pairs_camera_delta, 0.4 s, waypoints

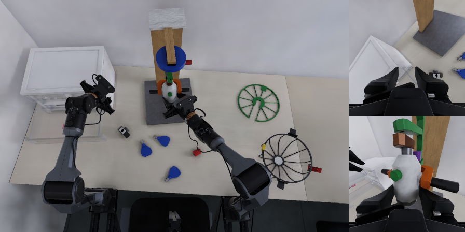R -16 -83 935, -58 -65 49, 82 -47 34, 58. L -294 -88 905, 4 -24 97, 68 72 15, 40. Camera 1088, 2 -37 -93

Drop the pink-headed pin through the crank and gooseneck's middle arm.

R: position x=+1 y=-2 z=-1 rotation rx=+0.2 ry=+0.0 rz=+0.2 grip=-11 | L: position x=-67 y=+26 z=+20 rotation rx=-6.9 ry=-1.2 rz=-12.3 grip=+1
